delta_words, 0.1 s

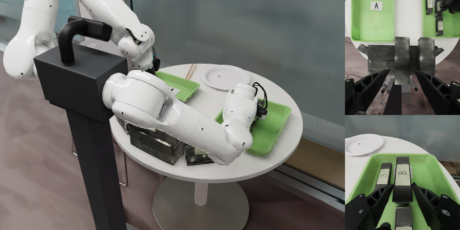R 345 852 1147, 36 70 61, 86 0 -51, 41. L -82 675 978, 11 98 18, 84 0 -54, 58. Camera 922, -1 60 80, 100 1 0

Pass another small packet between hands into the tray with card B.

R right 3 down 22 away 2 tipaway 0 close 16 L left 1 down 23 away 3 tipaway 0 close 1
